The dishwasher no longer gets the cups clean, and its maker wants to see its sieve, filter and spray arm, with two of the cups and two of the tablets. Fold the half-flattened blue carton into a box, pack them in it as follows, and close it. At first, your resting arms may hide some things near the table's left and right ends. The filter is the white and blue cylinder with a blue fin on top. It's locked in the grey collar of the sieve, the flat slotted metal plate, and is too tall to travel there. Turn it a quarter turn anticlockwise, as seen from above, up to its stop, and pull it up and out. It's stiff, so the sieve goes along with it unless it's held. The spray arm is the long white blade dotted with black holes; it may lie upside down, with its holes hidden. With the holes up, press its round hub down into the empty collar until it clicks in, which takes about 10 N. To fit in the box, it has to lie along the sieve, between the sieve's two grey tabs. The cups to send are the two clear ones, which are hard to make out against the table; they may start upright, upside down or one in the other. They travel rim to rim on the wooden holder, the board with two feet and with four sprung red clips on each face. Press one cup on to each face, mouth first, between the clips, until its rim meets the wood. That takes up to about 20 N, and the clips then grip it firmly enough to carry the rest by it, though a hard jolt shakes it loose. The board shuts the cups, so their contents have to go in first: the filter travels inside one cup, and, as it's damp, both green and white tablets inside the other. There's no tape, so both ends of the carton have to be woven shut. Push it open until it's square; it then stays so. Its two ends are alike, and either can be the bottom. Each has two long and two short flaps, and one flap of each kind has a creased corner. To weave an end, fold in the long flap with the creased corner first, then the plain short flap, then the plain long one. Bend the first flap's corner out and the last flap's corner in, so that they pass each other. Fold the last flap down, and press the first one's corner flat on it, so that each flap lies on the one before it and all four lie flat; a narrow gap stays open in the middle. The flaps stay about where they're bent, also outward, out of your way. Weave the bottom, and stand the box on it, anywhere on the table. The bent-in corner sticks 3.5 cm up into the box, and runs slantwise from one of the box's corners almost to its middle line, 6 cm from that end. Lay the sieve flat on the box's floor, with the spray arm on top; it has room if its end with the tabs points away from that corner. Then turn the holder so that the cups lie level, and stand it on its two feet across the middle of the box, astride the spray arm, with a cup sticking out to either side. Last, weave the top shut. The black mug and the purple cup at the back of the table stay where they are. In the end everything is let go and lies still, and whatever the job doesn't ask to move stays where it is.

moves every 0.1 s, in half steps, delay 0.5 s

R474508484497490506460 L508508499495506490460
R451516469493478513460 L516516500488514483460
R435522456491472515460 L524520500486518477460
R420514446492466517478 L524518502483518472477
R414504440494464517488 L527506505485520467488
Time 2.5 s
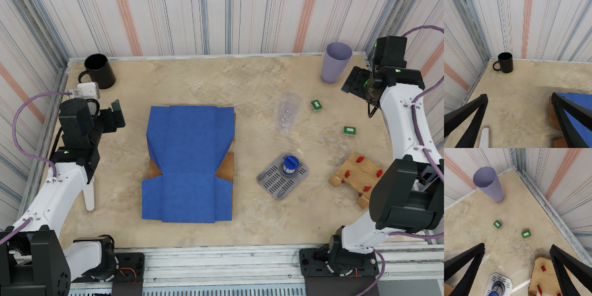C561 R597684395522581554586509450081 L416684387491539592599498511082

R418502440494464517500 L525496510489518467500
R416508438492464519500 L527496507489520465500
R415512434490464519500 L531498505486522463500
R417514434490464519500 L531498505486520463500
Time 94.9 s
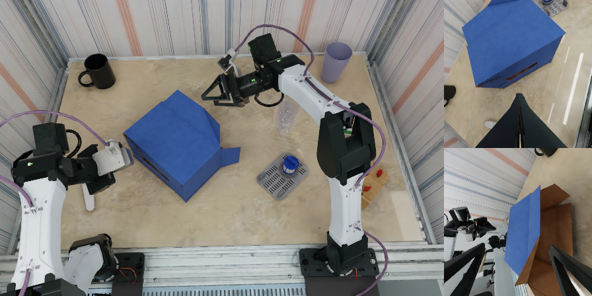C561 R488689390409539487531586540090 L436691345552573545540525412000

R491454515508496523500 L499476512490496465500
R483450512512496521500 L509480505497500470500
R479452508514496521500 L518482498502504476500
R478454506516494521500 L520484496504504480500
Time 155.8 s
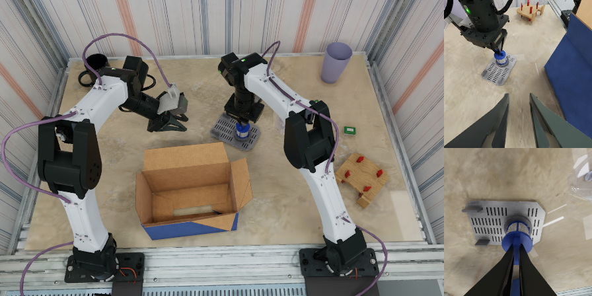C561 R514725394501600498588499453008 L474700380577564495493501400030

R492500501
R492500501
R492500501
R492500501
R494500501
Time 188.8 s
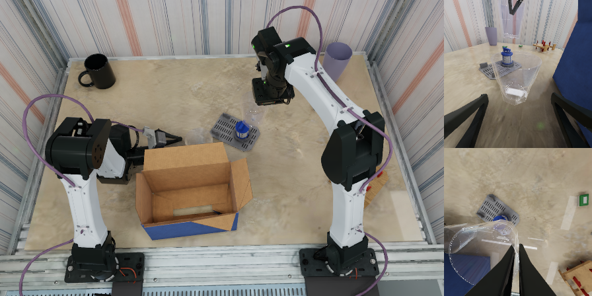C561 R532698395495597523599502513007 L470724373597514521522492403091

R559510512508514503493 L492470503508496503500
R557510508506512501493 L490468503509496505500
R557510504506512501493 L488468503509494505500
R549512505506510501493 L488470501509494505500
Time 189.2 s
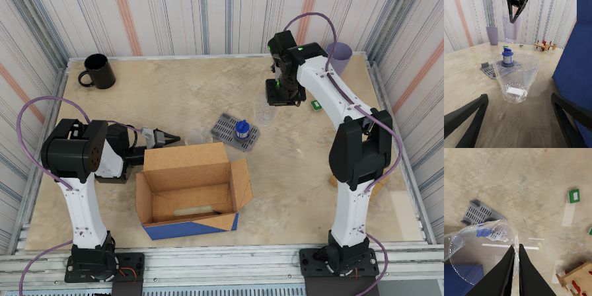C561 R542703399497597523600502504007 L469723373596515522523492403091

R535516505506506501493 L488472501509494505500
R518504502508502501493 L490474501508496503500
R510504499506500501493 L490472503508496503500
R510506497 L490472503508496503500
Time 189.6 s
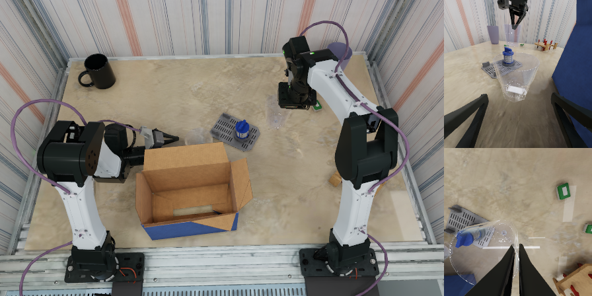C561 R551709400499597523600502496007 L468722373596517523525492403091

R509508493 L492472501508496503500
R509508491502500502493 L492472501508496503500
R511504493 L494472503508498503500
R510496495 L490468505512496503500
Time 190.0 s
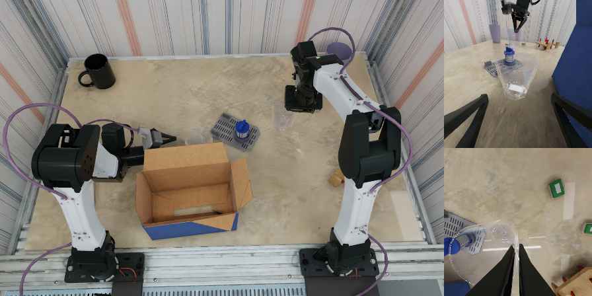C561 R554713401500597523600502493007 L466722372595519525527492404091

R510494495 L490464505515496505500
R510492495 L488460505517496504500
R510488495 L492464505516498502500
R510488495 L494472505512498501500
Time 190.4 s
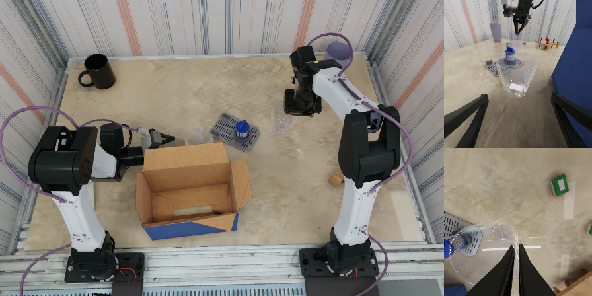C561 R555716400500598522600501493007 L466721372594521526528492404091

R508488495 L496478502510500501500
R502486498 L498478502510500501500
R498488498 L498478502510500501500
R496494500 L498476504510498501500
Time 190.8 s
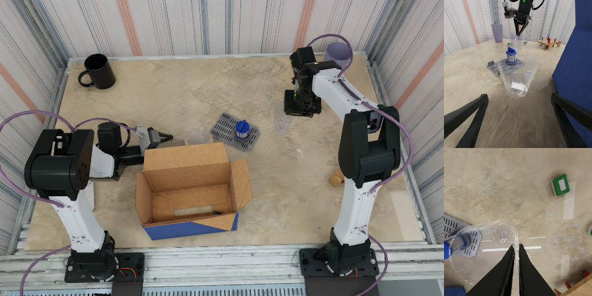C561 R555717400500597522600501492007 L464719372594521528529495405091

L498478504508498499500
R498504498 L498484504506498499500
R498504498 L498492504
L498494502
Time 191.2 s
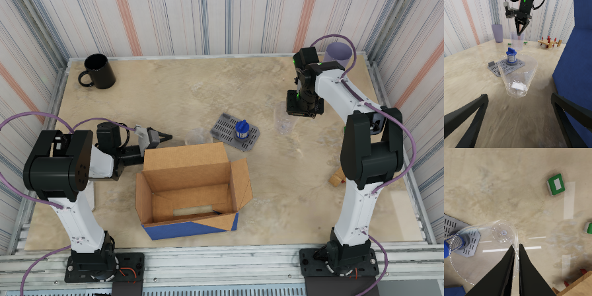C561 R556715400500597524600502491007 L464719372594522528529496404091

L500494502
L500494502
L500496504
hold
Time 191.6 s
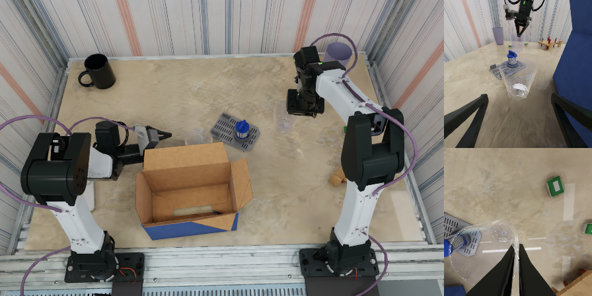C561 R556715400500597524600502492007 L464717372593521529530499405091

hold
hold
hold
R500508502
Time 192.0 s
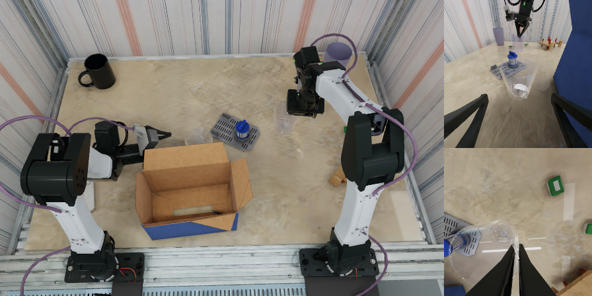C561 R556715400500597524600502492007 L464716372593521529530500405091

R500514504498498502493
R501522506
R503526506
R505528506500500500493
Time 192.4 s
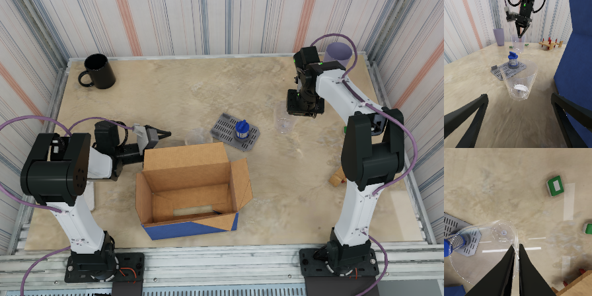C561 R556715400500597524600502492007 L464716372593520530530500405091

R506530503
R506532501496502498493
R504528502
R504528502
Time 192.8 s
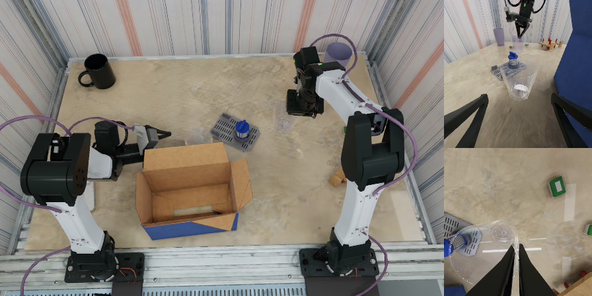C561 R556716400499597525600503493007 L464716372593520530530500405091

R506528499
R506524499
R506522501
R504520502
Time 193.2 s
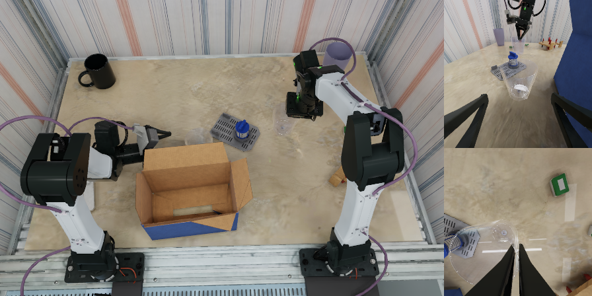C561 R556718400499597525600503493007 L464716372593520530530500405091

R506520501
R506520499
R504518500
R502510500
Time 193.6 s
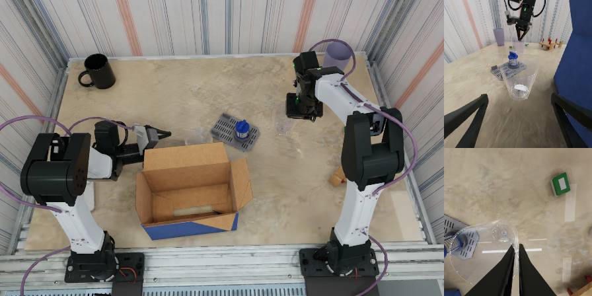C561 R556719400499597525600503493007 L464716372593520530530500405091

hold
hold
hold
hold
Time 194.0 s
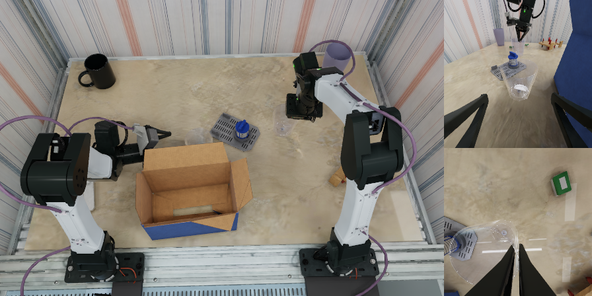C561 R556721400499597524600503493007 L464716372593520530530500405091

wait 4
R500502500498500500523 L475500509487496493460
R500502500498500500523 L448500519475490486460
R500500500498500500517 L424502528462484480460
R500488502 L420506522451484475460
R500480502 L450512505455492476460
R500466496500500500500 L464512502451492477478
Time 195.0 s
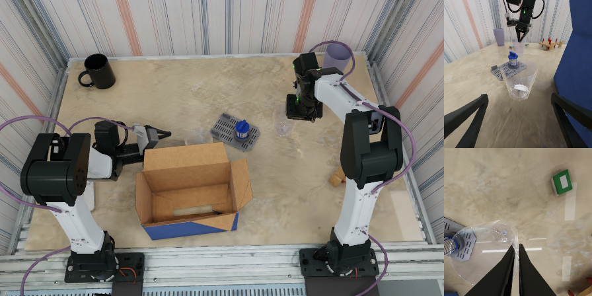C561 R556721400499597523600503493012 L463716373593520530531500405072

R501450488498500500500 L469514507447492477500
R498436484 L474516519442486480500
R498432478494500501500 L482520524438484482500
R486430477494504503500 L510530519435484488500
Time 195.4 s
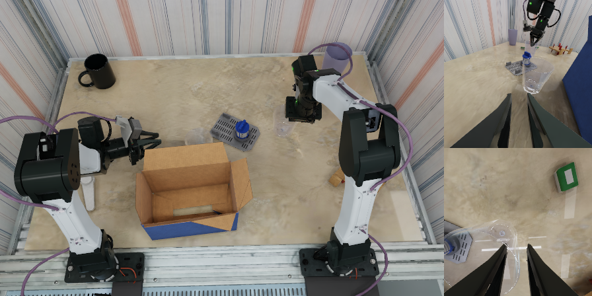C561 R556724399500598521600502493029 L450715380590519540543485411003

R476430480496506502500 L524538522431482495500
R453440470490514505500 L540542522432482501500
R430450461486518505500 L550544521432484503500
R436466460484516506500 L537538512444486502500
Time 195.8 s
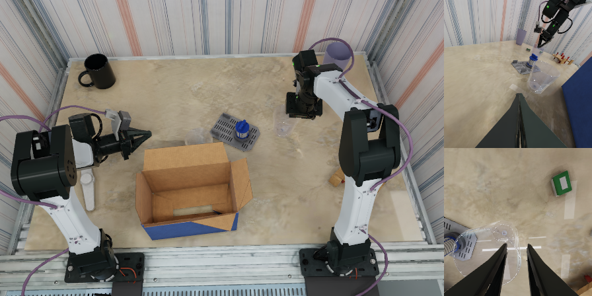C561 R556719400500598520600502493029 L445715384588520542547466419000

R434482458480520504500 L533538511448486503500
R436496458474524503500 L531540507450486503500
R426498461474528503500 L537538508450488503500
R416504460476528502500 L543536508450490503500
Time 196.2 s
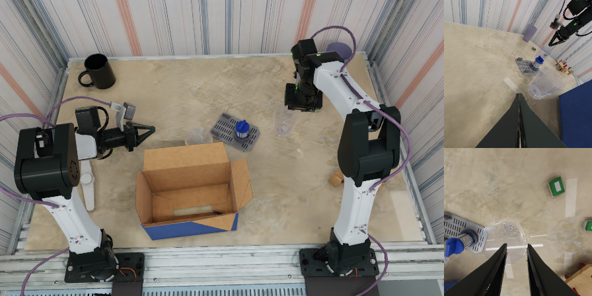C561 R551708400498598521599504488029 L450717389585531542552446434000

R416508460476530502500 L541536506450490503500
R418512464478532502500 L541536504450490503500
R420518468478534500500 L543536504446490503500
R421522470480534500500 L547536505444490505500
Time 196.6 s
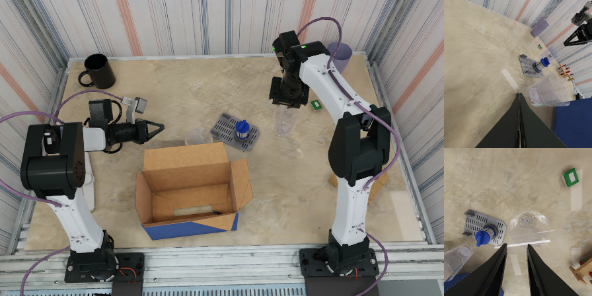C561 R539704399497598517598507479029 L456719392582541539557436448000

R435522472480528500500 L540534502450490505500
R455528474482522498500 L544536500446490505500
R474532478483518496500 L548540499438488506500
R490548481483514492500 L557540504434488506500
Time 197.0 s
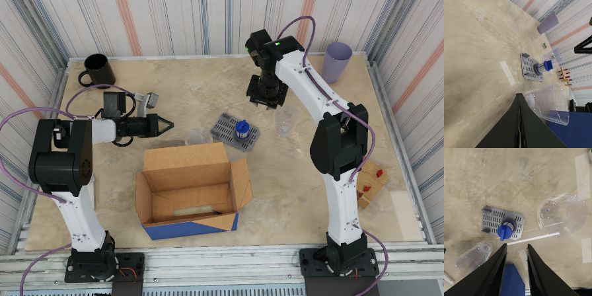C561 R524703397495599513594509467029 L462721394580549534559428463000

R494558482483508492500 L560540500432488507500
R498550480485504491500 L539538490444490505500
R498536482487502493500 L529536489454490505500
R498526482489500495500 L523534490464492504500
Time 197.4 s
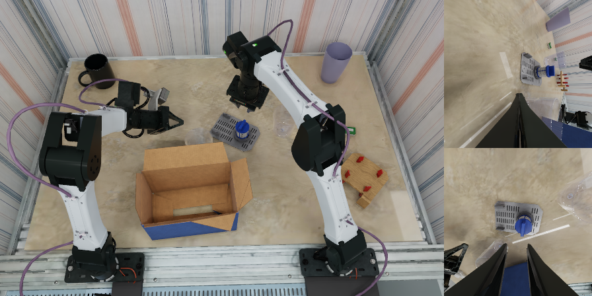C561 R513706397493599510590510457029 L470723398578557526562424480000

R498524482489500495500 L526530497470494503500
R500522482491500495500 L528530499480498502500
R500522482491500495500 L527532493484500502500
R500518482491498495500 L521534492488500501500
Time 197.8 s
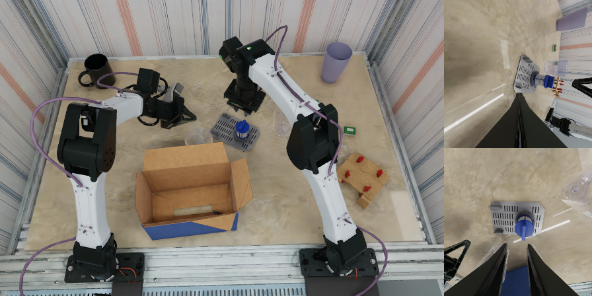C561 R513710397495600506588507453029 L478724401576562516563423499000

R501516486491498495500 L520532496490500501500
R503512490494500497500 L520530500494500501500
R505506491 L522526504
R504494496 L521524506
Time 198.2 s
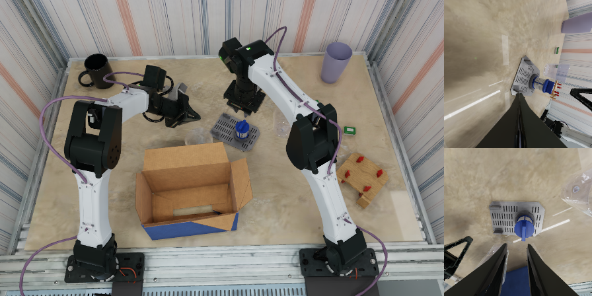C561 R512711396496600505588506453029 L481725402576564513563423506000

R504494498 L517520506
R502490498 L513518507
R502490500 L509516505
R502490500 L509516505
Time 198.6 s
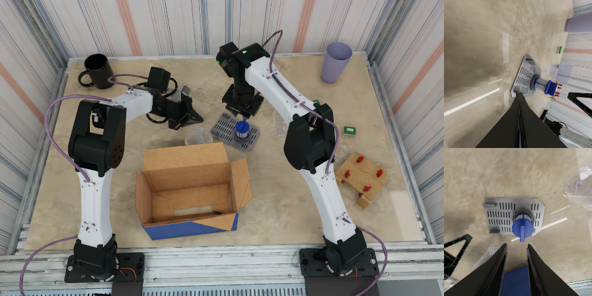C561 R512714395497600502588503453029 L483728402576564511564424509000

R502490500 L508516503
R502492500 L508516503
R500492500 L508514501
R500490502 L506508501
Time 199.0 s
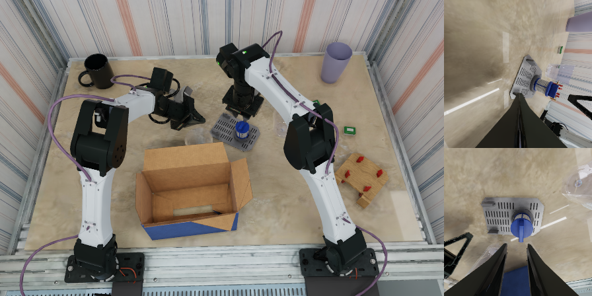C561 R512715394498600501588502453029 L484728402576564511564424509000

R500488504 L504502502
R498488504
R498488504
R498488504
R498488504
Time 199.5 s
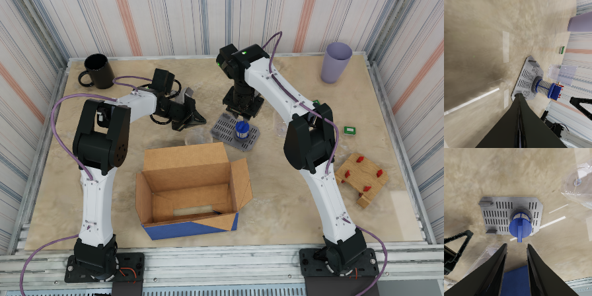C561 R513715394498600500588502453029 L485731402576565511564424509000

R498490504
R498494502
R498496502
R498496502
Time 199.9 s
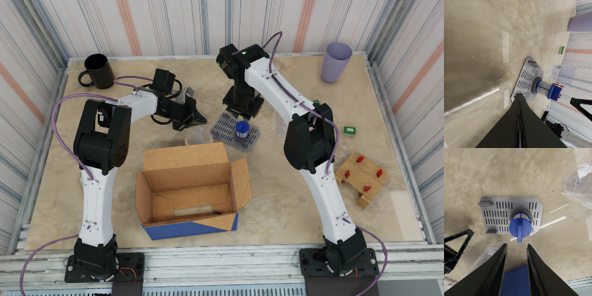C561 R512715394498600501588502453029 L485730403576564511564423509000

hold
hold
hold
R504512502498500498500 L510506503502500500500
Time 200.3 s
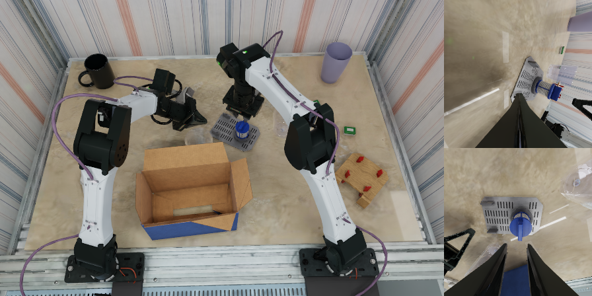C561 R512714394498600501588503453029 L485730403576564511564423509000

R508524501494500497500 L523510508
R505534506496500496500 L535520509
R501544508498498498500 L539526508
R501544508 L527520507
R501550508 L519520506
R501546508 L515516509
R501546506 L515516507
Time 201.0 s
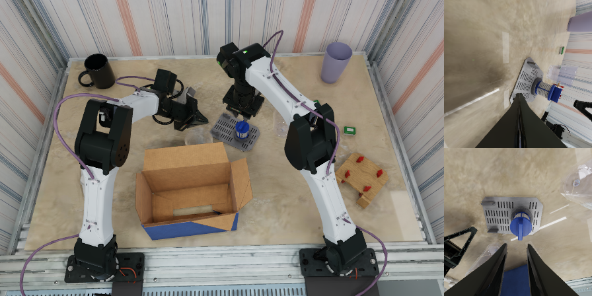C561 R512714394498600502588503453029 L488732403576564511564423508000

R502546504 L516518502500498500500
R504548502 L510512503
R506548499496498496500 L504512502
R508546497494498497500 L500512500
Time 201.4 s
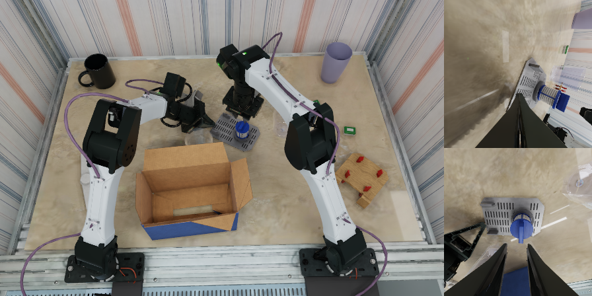C561 R512716395497600502588503453029 L493736403576564511564424508000

R506540497 L498512498
R506536499 L498514498
R506532499 L498512498
R504526502 L498512496
